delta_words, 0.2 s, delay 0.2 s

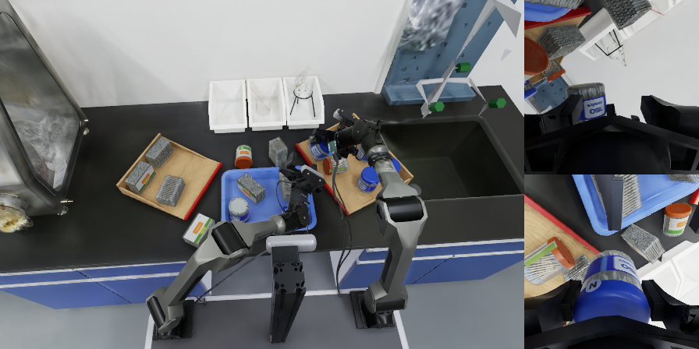R 202 845 672, -36 83 42, -87 -46 17, 70. L 128 859 616, 17 4 98, -82 -55 17, 73. Camera 1032, -1 83 55, 100 1 0

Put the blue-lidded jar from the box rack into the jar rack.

R right 21 down 25 near 25 tipnear 5 cw 3 tipright 6 close 17 L left 58 down 9 away 35 tipnear 7 ccw 1 tipleft 1 close 1
